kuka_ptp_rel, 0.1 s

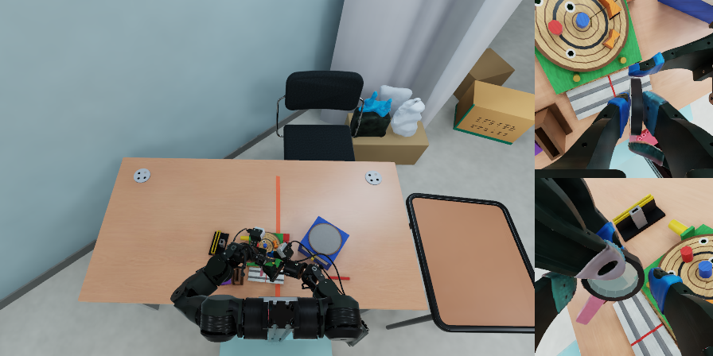R joints -1 20 -34 91 38 28 -19, 235 45 151, 37 87 -34, 76 -49 -43, 56. L joints -22 -39 43 111 -60 26 70, 245 53 163, 19 -41 -89, -35 -88 33, 7. Camera -84 30 1320, 51 1 -86, 1 -100 0

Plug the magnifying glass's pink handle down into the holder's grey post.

R: PTP_REL {A1 -2.60, A2 3.31, A3 1.81, A4 3.87, A5 1.95, A6 -0.62, A7 -1.04}
R: GRIP(59.1)
L: PTP_REL {A1 0.21, A2 -0.19, A3 -0.12, A4 0.13, A5 -0.05, A6 -0.20, A7 -0.22}
L: GRIP(0.0)
